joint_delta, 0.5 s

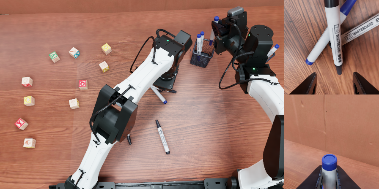R joints -2 99 60 24 -25 -7, 509 -206 238, 90 37 -24, 39 -92 1, 14. L joints -37 139 125 -76 1 -107, 371 -39 79, -1 -2 -100, 94 -35 -1, 39. Camera 29 32 896, 35 2 -94, -3 -100 -3

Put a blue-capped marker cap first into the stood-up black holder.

R498611433671497504495 L495527476557500421497
